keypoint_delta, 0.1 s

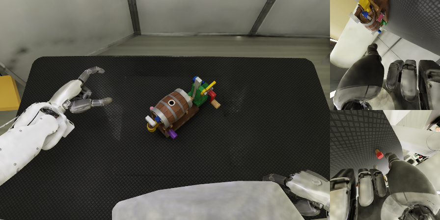R 322 731 61, -49 87 -11, 20 0 -98, 44, tips -44 -71 201, -41 -122 201, -18 -77 99, 1 -78 93, 19 -85 82. L -196 637 371, 82 50 28, -31 -2 95, 93, tips -63 48 198, -64 156 197, -21 74 101, -1 77 95, 18 83 84. Camera 786, 0 91 42, 100 0 0

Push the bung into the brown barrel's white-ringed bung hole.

R492508497504501496501502510t501497499i501504499 L500500500499500504502500496t500500500i500499500l500500500
